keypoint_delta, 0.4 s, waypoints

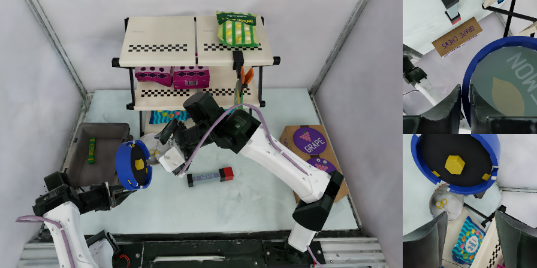R -101 592 361, -84 54 -8, -51 -72 47, 60. L -210 725 287, 64 55 53, -20 -55 81, 9. Camera 925, 1 83 56, 100 -1 0

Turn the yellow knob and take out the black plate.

R483513497503503497499499505 L496495502521468500523455515
